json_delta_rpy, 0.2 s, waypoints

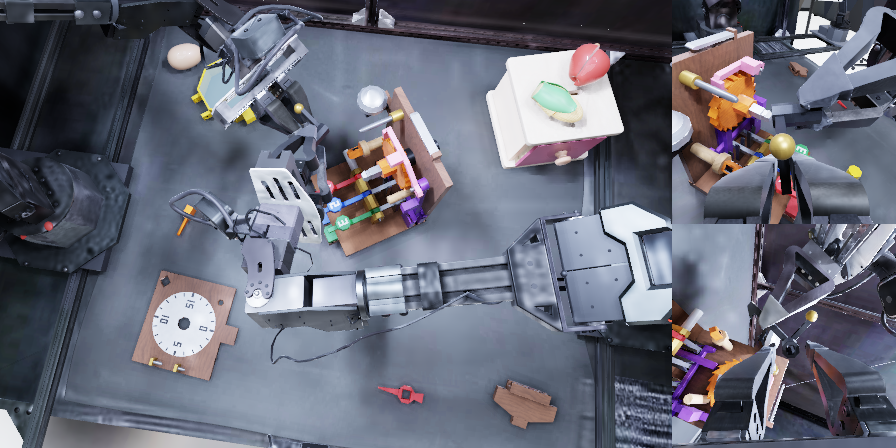R 93 47 209, 96 -5 -29, 29 22 93, 29. L 117 59 174, -54 -75 -38, -83 53 14, 5. Camera -128 -18 718, 23 4 -97, 13 -99 -1

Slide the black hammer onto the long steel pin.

{"right": {"position": {"x": 0.0, "y": 0.0, "z": 0.1}, "rotation": {"roll": 0.0, "pitch": 0.0, "yaw": -0.1}, "grip": 0.44}, "left": {"rotation": {"roll": -0.1, "pitch": 0.1, "yaw": 0.1}, "grip": 0.00}}
